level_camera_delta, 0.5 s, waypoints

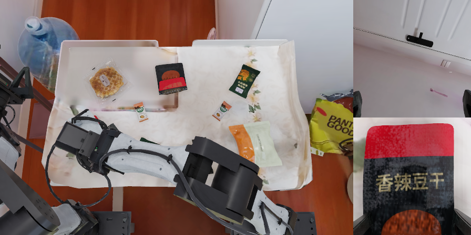R -207 842 205, -27 91 32, 78 1 63, 70. L -385 665 363, 14 12 98, -24 -96 15, 97. Camera 864, -1 95 32, 100 1 0

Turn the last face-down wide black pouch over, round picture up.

R504506498500499498495 L500500500500500500501
